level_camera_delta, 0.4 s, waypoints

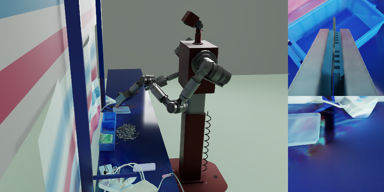R 17 722 2176, -92 37 -9, -9 3 100, 74. L -176 716 1778, -57 71 41, 57 -1 82, 1. Camera 866, 0 34 94, 100 0 0

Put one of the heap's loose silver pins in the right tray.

R500500500 L488495501499500501499
